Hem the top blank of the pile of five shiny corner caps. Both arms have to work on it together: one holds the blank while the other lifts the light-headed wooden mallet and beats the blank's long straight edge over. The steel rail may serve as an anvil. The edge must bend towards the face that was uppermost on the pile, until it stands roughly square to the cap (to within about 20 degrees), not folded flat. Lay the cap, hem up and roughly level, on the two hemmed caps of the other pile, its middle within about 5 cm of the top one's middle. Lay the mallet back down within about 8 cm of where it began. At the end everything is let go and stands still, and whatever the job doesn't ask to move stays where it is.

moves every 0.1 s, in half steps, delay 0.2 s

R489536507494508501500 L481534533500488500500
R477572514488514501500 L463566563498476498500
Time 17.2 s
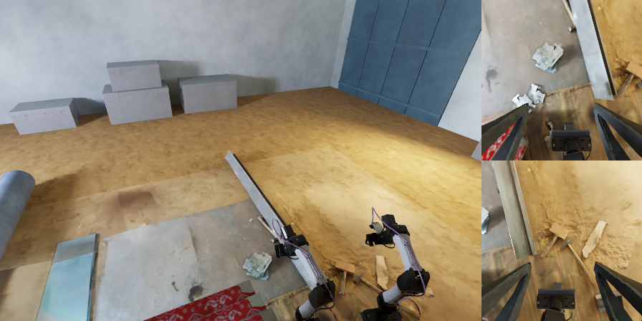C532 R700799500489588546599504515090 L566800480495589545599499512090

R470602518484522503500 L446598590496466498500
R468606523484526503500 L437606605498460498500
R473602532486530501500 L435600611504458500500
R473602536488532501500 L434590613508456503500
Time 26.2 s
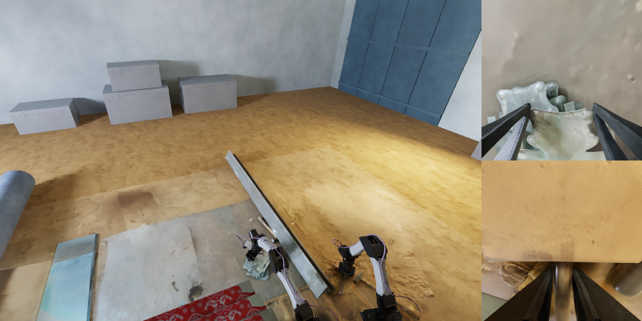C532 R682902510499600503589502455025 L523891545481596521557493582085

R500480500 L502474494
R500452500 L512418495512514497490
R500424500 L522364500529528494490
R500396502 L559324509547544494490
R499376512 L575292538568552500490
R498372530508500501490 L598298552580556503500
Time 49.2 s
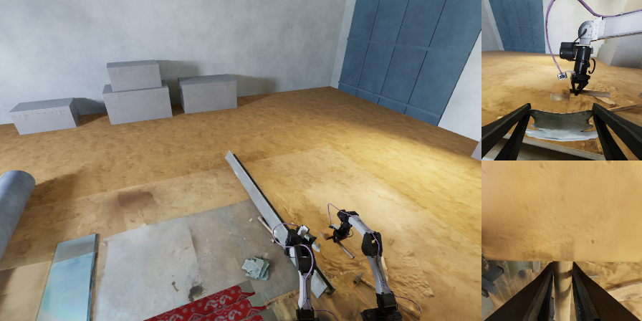C532 R669853546468595496584530546025 L621821535588501548548497412085

R496498504
hold
hold
hold
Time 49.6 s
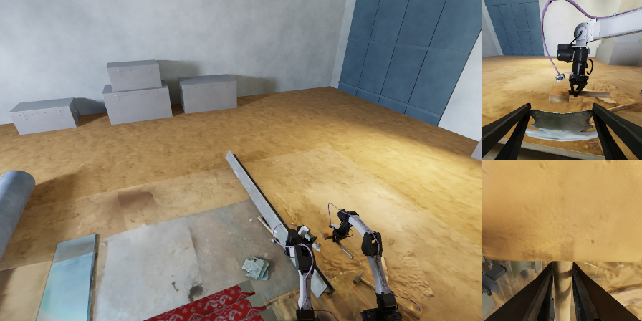C532 R667852546466594496583532546025 L621820535588500547547500412085

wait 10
R498560496 L498556498
R497620492 L496608498
R495670488 L492656495
R492670495506500499490 L491670489
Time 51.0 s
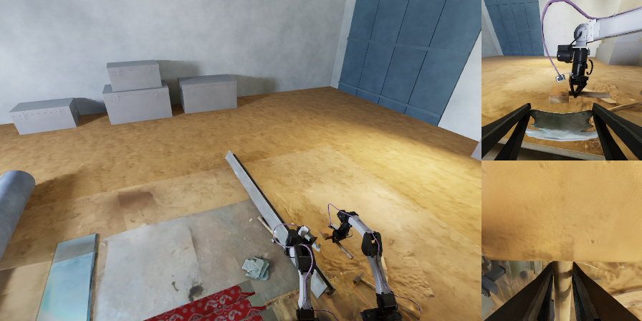C532 R667857546466594496583532546025 L621824535588500547547500412085

R485616513514500497490 L485598487510500501490
R479570514516500497490 L481524486518502501490
R456528498512500497490 L459468483522502502490
R437510483510500497490 L436456475520502502490
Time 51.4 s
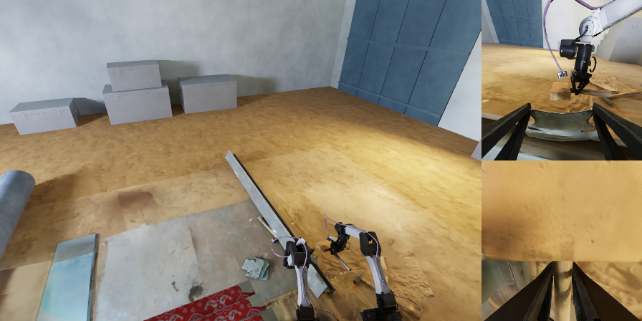C532 R668882542467594492583533545025 L621852534588504547547492412085

R424492470506500497490 L420456467514502501490
R420472469506502499490 L419450461514502501490
R447456490508504499490 L448446472516504501490
R473450508512506501490 L459452483514500503490
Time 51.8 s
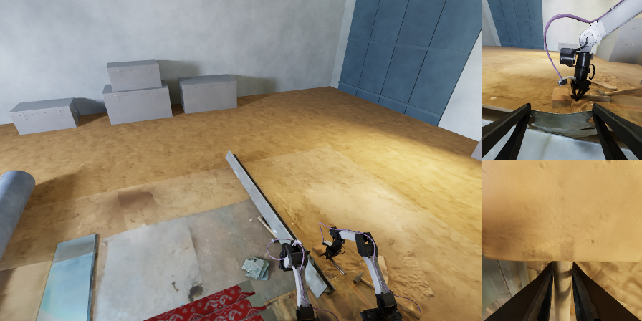C532 R659889537469595492582532547025 L613851531589502546546493412085

R495452516512508501490 L470464494512496503490
R505458516510508499490 L478470498510496503490
R507462511508506499490 L480474498508496503490
R505464508508504499490 L482474499508494503490
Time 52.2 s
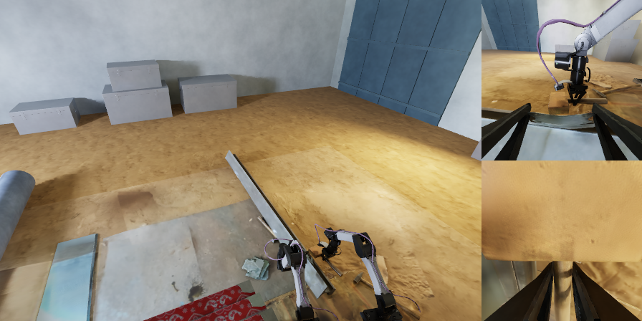C532 R652888535468595492582531548025 L610848528590501544544496410085

R503466506508504499490 L484476501508496503490
R503474508506502500490 L490484501506496500490
R501490506 L496496504
R502504500
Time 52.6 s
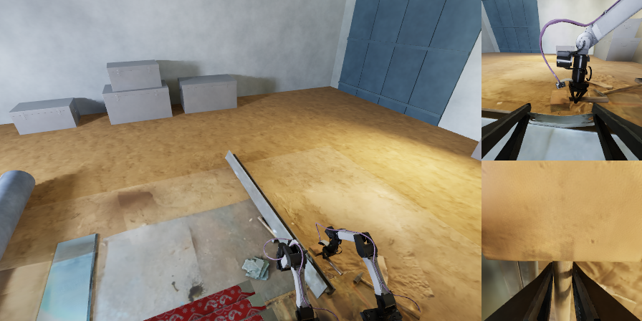C532 R653884536468595496583530547025 L607845528589500545545499411085

R500508498 L504502500
R500508498 L504504500
R500508498 L504504498
R500508498 L504506498
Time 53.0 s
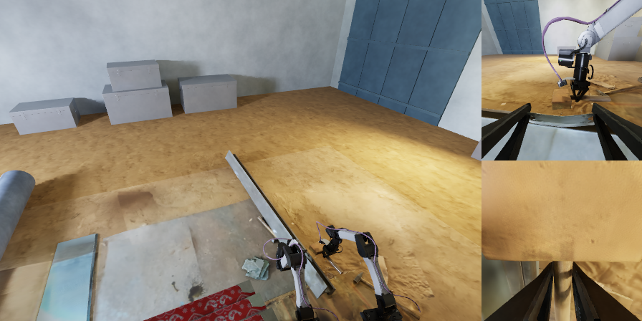C532 R653882537468595497583529547025 L607844528589500547547501411085

R500508498 L504506498
R500508498 L504508498
R500508498 L504508498
R500508498 L504508498
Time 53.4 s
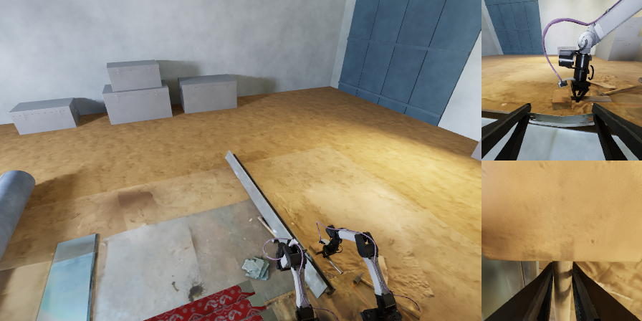C532 R653882537468595497583529547025 L607844528588499547547501412085

R500508498 L504508498
R500508498 L502508498
R500506498 L500506498
R500506498 L500504500
R500506498
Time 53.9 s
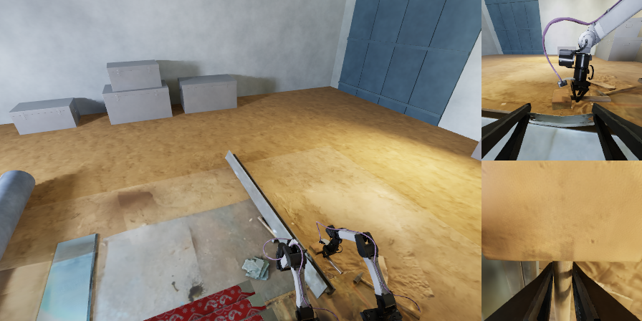C532 R653882537468595497583529547025 L607844528588499547547501412084

R500506498
R500506498
R500504498
hold
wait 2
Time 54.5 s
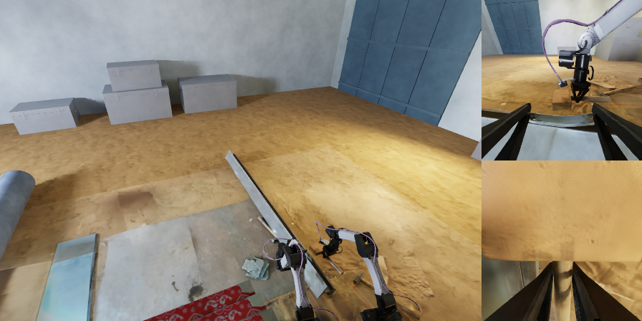C532 R653883536468595496583529547025 L607844528589499547547501411084

R383484434500502504490
R266466366499504510490
R397488437499504510490
R568494550505502512490
R623490594504500522490 L500504500
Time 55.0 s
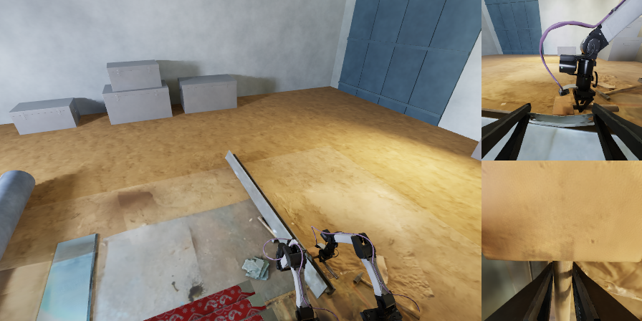C532 R641886527472596495586527544025 L607844528589499546546501411085

R598494576507500515490 L500506500
R417472457503492506490 L500506500
R239444356500480504490 L498506500
R354468420500480506490 L498504500
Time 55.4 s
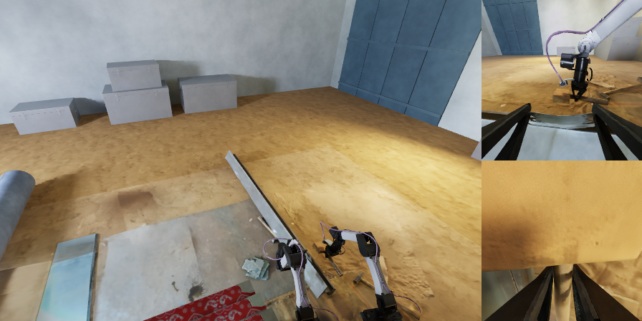C532 R658886539467594501588531537025 L607844528589499546546502411084

R555482541505490508490 L500504500
R500500500500500500490 L500500500500500500490
R500500500500500500490 L500500500
R454496468500494494490
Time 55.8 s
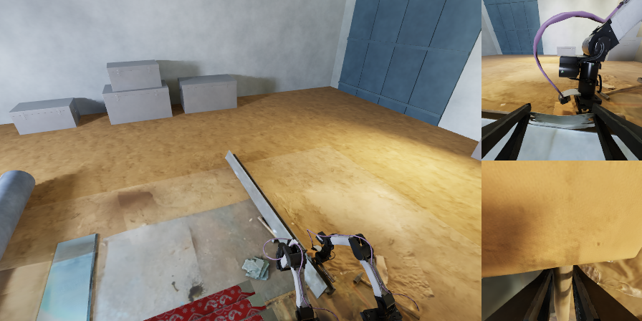C532 R642887528471596496586528543025 L607844528589499546546501411084

R443490461498486502490
R481488484
R504490498
R504490496
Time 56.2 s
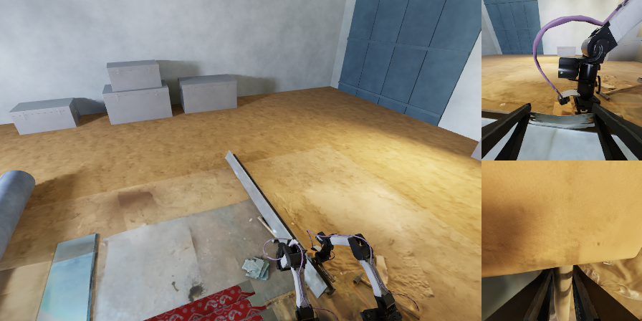C532 R639888526473596496585525546025 L607844528589499546546501411084

R500490496
R498490496
R498492496
R498492498
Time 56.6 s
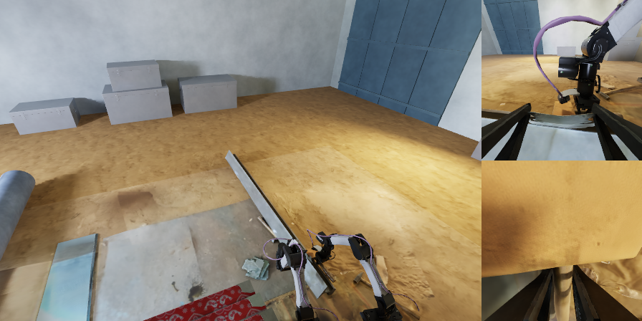C532 R639888526474596495585526545025 L607845528589499546546501411084

R498492500
R498490502
R498490504
R498490504 L500496500
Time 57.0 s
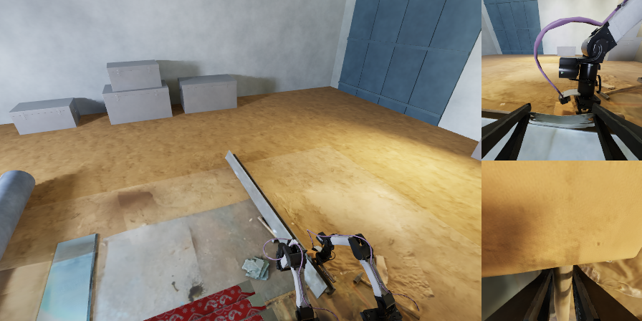C532 R639888525474596494586526545025 L607845528589499546546501411084

R515488517504500500490 L500496500
R530486531506500500490 L500496500
R539486537508502501490 L500496500
R531486535508500501490 L500496502
R523484534508498501490 L500496502
R516484529508494499490 L500496502
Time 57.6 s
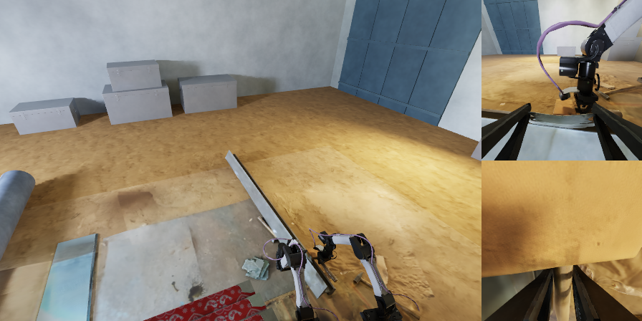C532 R644888528473596495587526542025 L607845528589499546546501411084

R511484531510494499490 L500496502
R511484531510494499490 L500496502
R512488529508496499490 L500496500
R515486533508496499490
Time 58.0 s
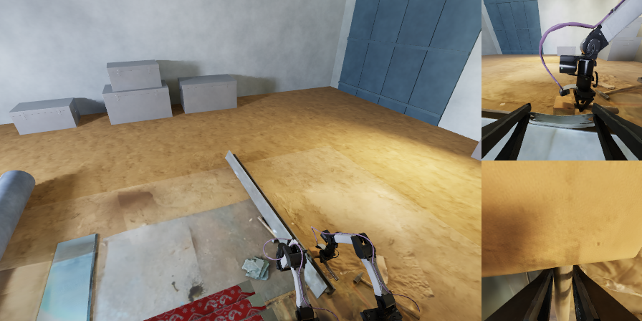C532 R647887530473596496587526542025 L607845528589499546546501411084

R515488533510496499490
R515492531508496499490
R510496523506496497490
R506496521506496497490
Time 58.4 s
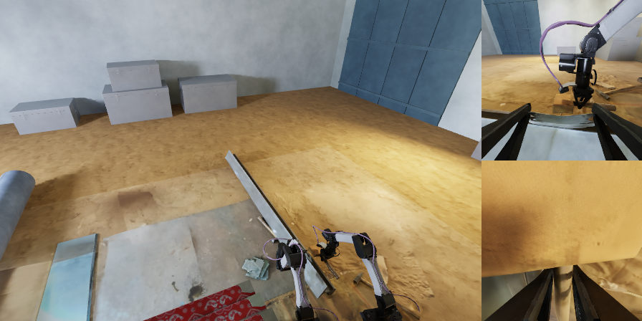C532 R649886532473596497587526542025 L607845528589499546546501411084

R503498516506496497490
R503500514506496497490
R503500514506496497490
R503500514506496497490
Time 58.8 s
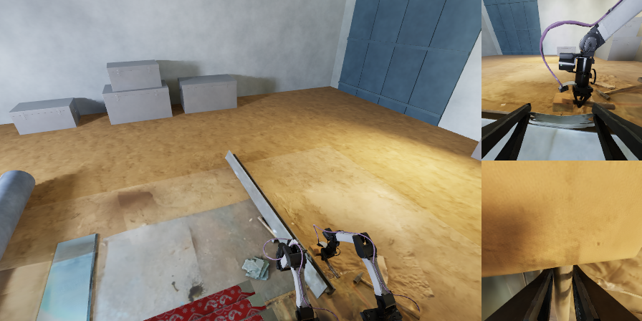C532 R650885533473596497587526543025 L607845528589499546546501411084

R503500514506498499490
R501500512
R499502508
R500502506
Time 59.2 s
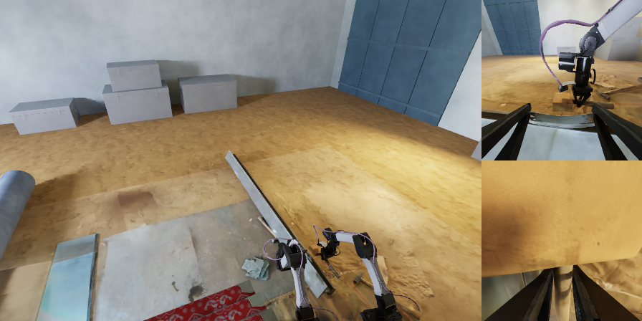C532 R650885534473596498586524544025 L607845528589499546546501411084

R500500506
hold
hold
R500504498
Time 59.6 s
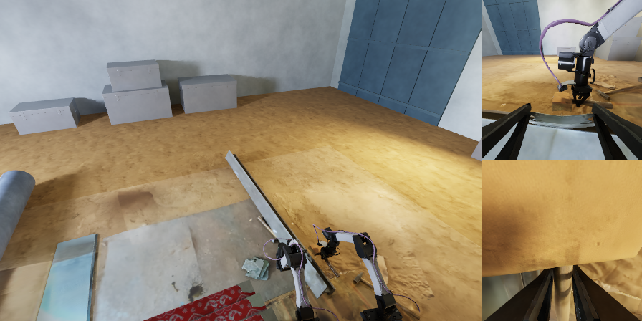C532 R650885535474596500586524545025 L607845528589499546546501411084

R502504498
R502504498
R502504496
R500504496
R500504496
R498504496
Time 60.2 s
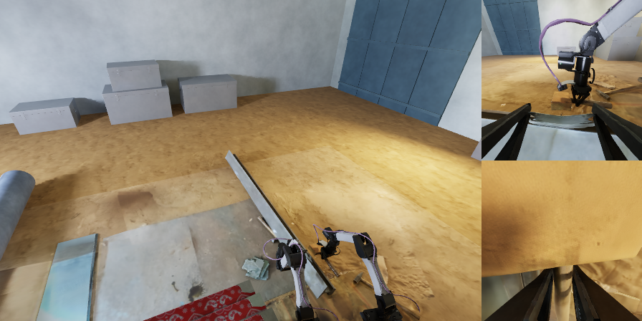C532 R650885535473596500586524545025 L607845528589499546546501411084

R500504496
R500504496
R498504496
R500504496
R500504496
R502498494501500488490 L494502498
R505492490502500476490 L490506495
R511488491505500466490 L490506495
R509480489505500462490 L490506495
R504478494506500470490 L492506495
R508478503506502480490 L494506498
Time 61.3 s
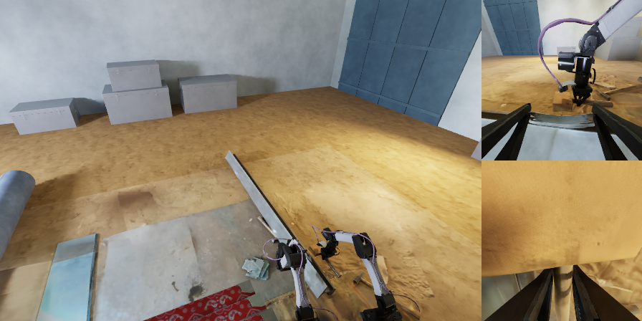C532 R651885534483598501588515545025 L606844528589499546546502411084

R404466448505504488490 L494506498
R296450393505504492490 L494506498
R417468459 L494508498
R588488551 L494508498
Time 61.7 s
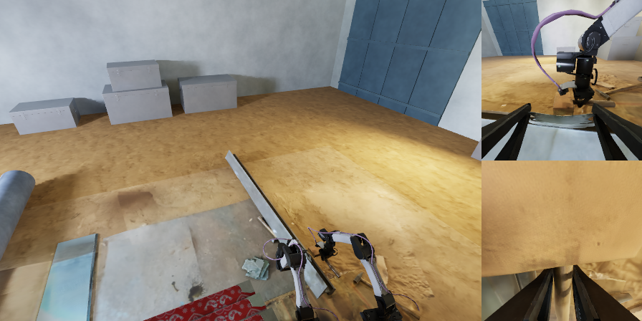C532 R643884529494600502589505545025 L606844528589499546546503411084

R626500579499494514490 L494508500
R602496557501496506490 L494508500494498498490
R423478456502492500490 L496508500494498498490
R250462365500482500490 L496508500
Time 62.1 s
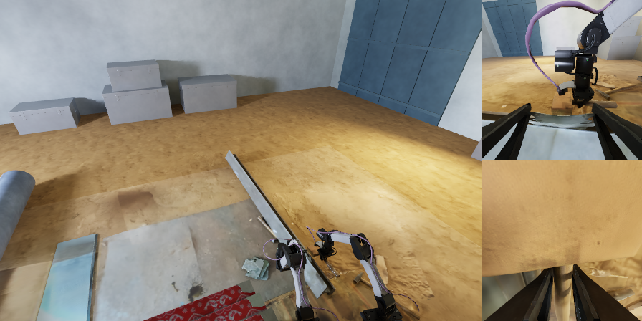C532 R653883535493600504592505540025 L606844528589499545545503411084

R368478425498484502490 L498508500
R570498530498494504490 L500506500
R632506579497496518474 L500510504494496500490
R606502555499496508476 L500510504494498500490
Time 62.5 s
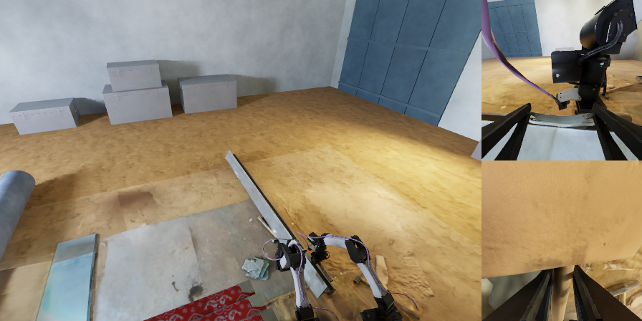C532 R637882526498600505590499545026 L606844527590498544544504410084

R535498511500490500476 L500510504
R469496481498480500476 L502506502
R462494479498482502490 L502502502
R483494487498492500490
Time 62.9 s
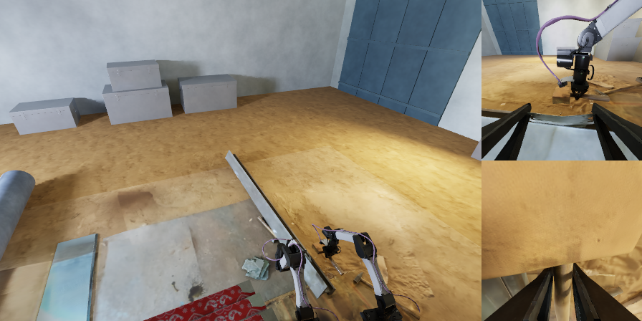C532 R657883537494600504592504540025 L606845528589499545545501411084

R502494496
R512496501
R512494503
R510494503
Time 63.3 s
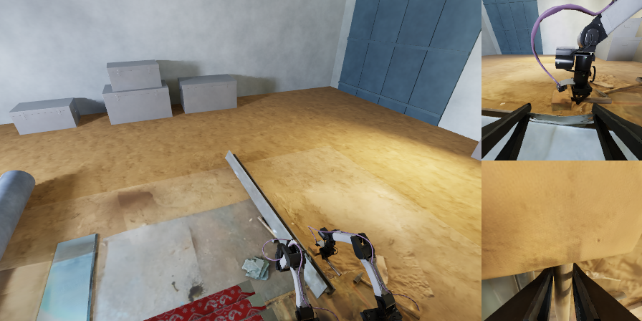C532 R651883534492600503588506547025 L606845528589499545545501411084

R506496504
R502496504
R500494504
R500496504
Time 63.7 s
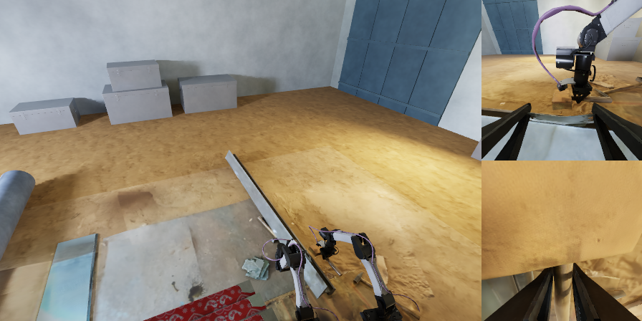C532 R653883534493600502589506546025 L605845528589499545545500411084

R498496504
R498496504
R498496504
R498496504
R498496504
R498496502
R498496504
R498496502
R498496502
R500496502
R500496502
R494498496504500498490
R489502487508500497490
R493502487506502497490
R493506485
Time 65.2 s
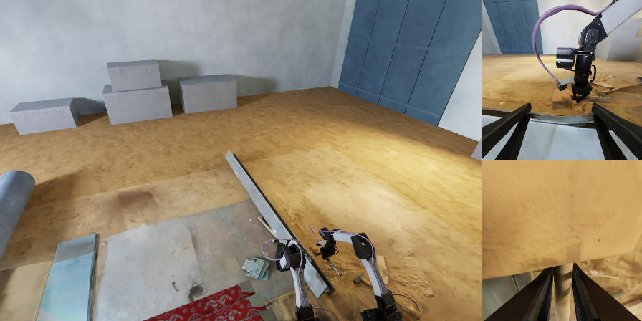C532 R653883534493600503589504545025 L605845528589500546546500411084

R387490436
R287474380
R416494445
R593520540
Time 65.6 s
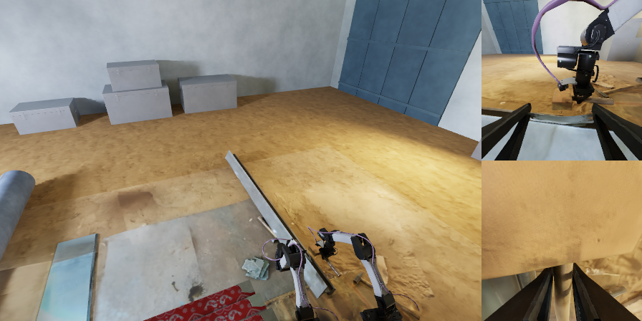C532 R647882531496600507590501543025 L605845528589500546546500411084

R649508544495506512474 L517494507496498498490
R643484500500520498476 L537486513494498496490
R585448441503528488476 L535470517466488475490
R525424418507526489476 L533454513442484453490
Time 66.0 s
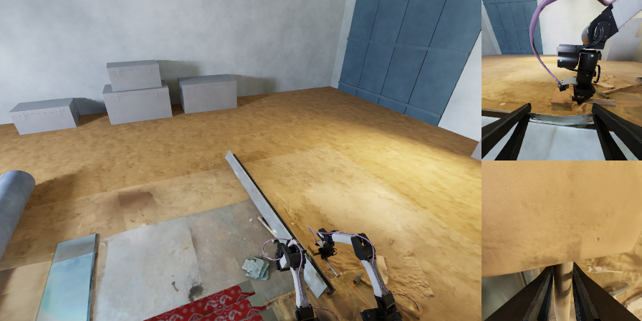C532 R655881533498600508593499536025 L606845528589499546546500411084

R509420418511534489490 L513448507421476437490
R527430414507544485490 L500444502412472428490
R532444402504552480490 L492446501412472424490
R527452396500556476490 L490452501412472422490
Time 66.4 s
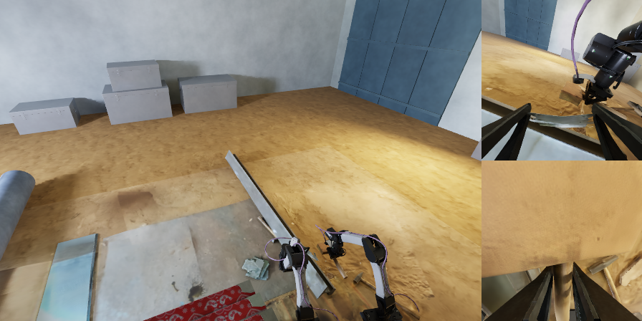C532 R661866522502599513597495523025 L611843530584498554550464421084

R509454390500554476490 L490470499410472422490
R499454390500554474490 L488482497408472420490
R501454388500556474490 L488488497406472420490
R507452388500558472490 L486492495404472420490
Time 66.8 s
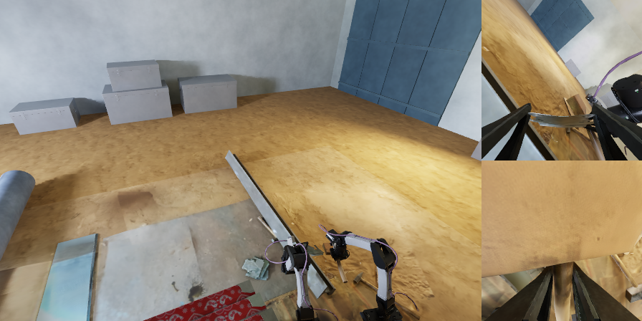C532 R660854508511598515599489499025 L609839531573497568538418456084

R521470419500544474490 L490490495433480442490
R528486456500532478490 L496490496459488464490
R531498487502520480490 L502492494479494482490
R530504498501512482490 L507492493489498491490
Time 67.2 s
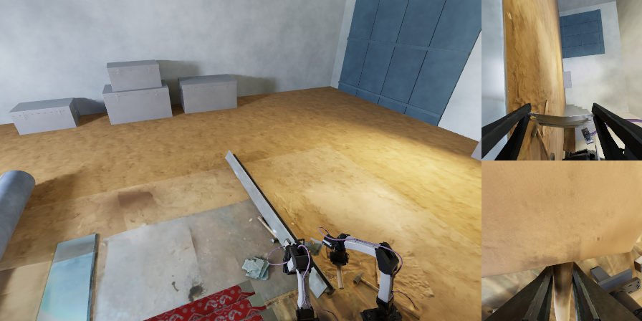C532 R656847493519598512596484479025 L606839532564504577510401497084

R526506500501506484490 L509486491
R524508500499502484490 L509482489
R520508500499500486490 L509480491
R516508499497500490490 L506486495
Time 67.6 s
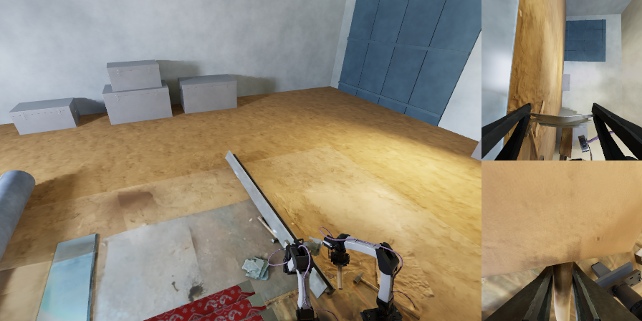C532 R657846492522597512594482472025 L606840532562507578504400506084

R510510499497500492490 L504494498
R506510499496500496490
R502510498
R500506498
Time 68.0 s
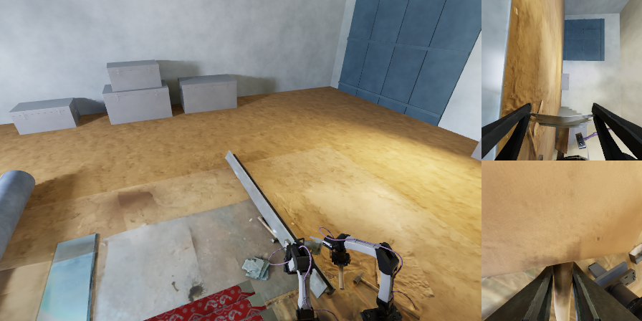C532 R660846492526596512593478472025 L606837531562506578504400505084

hold
hold
hold
hold
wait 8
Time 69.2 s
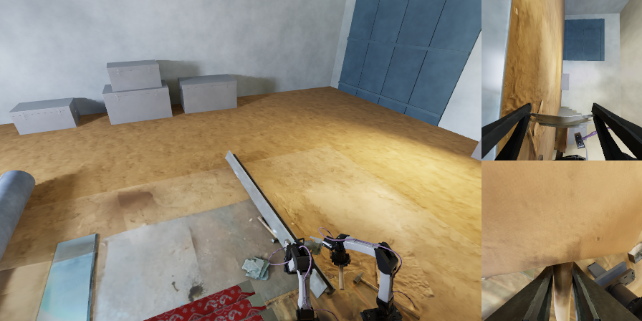C532 R660847492527596512593477472025 L606837531562506578504400505084

hold
R410508547507498507490 L515502491
R321514596517496513490 L530502482
R433514533519498516490 L511498493
R592506435517500515490 L483486511
R521482468513494517490 L531474493508518497490
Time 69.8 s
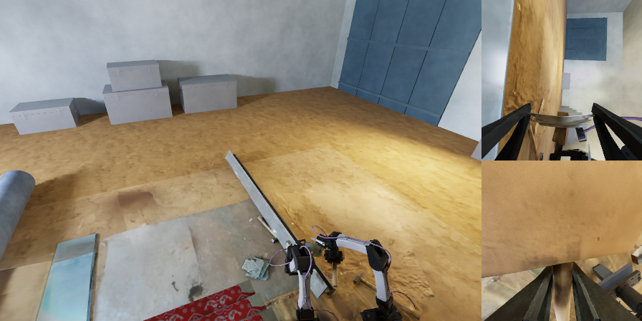C532 R650850500528595512593476471025 L606840530559509580505400508084

R370448571513498515490 L539476487508512497490
R401466578522496520490 L516478499508506499490
R557504469517496515490 L487478511508504499490
R500500500500500500490 L500500500500500500490
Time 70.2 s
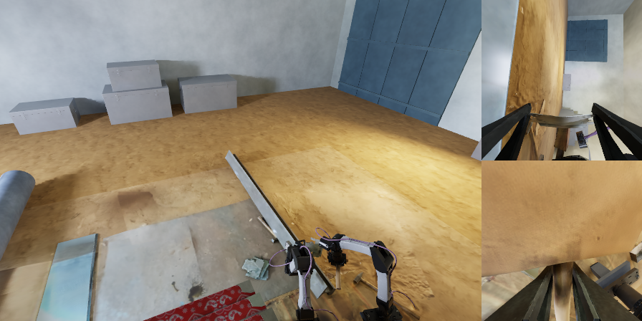C532 R652849498527595514593478470025 L606841530558509581505400508084

R500500500500500500490 L500500500500500500490
R428510566517498511490 L494502503
R479530506511496507490
R507496487
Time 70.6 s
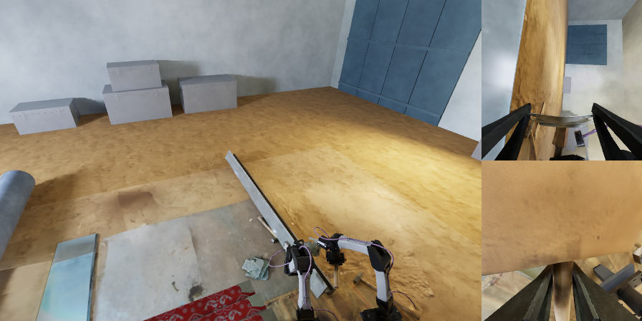C532 R653853498527595514593478470025 L605841530558510581505400508084

R492480505508500505490
R491480507508500505490 L496500502
R511444491509498515490 L502488504504504498490
R532408477510498525490 L505476506508512495490
R532414477508498523490 L505476506508512497490
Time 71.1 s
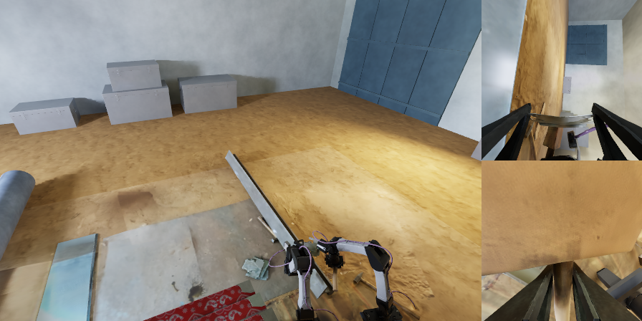C532 R654857496527595513593477471025 L605841530558510581505400508084

R519442486505498516490 L503478508508510497490
R429484536498498504490 L516486499506506497490
R345508579492496499490 L527490490504504496490
R444512525494498501490 L508492499
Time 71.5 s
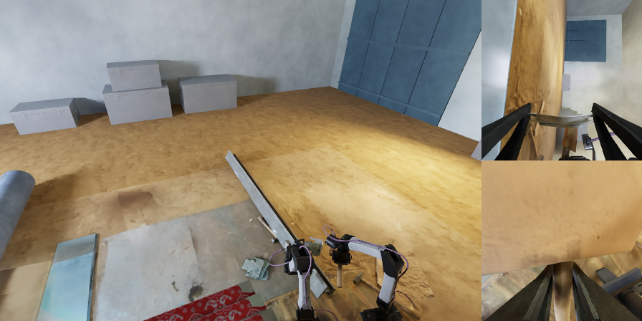C532 R658843494518596520595489470025 L607839530561508579505400506084

R590514437500500506490 L489494507
R534498457497494510490 L535488487506518497490
R395466552501498510490 L544488484504512496490
R418478563513498517490 L520490496504508498490
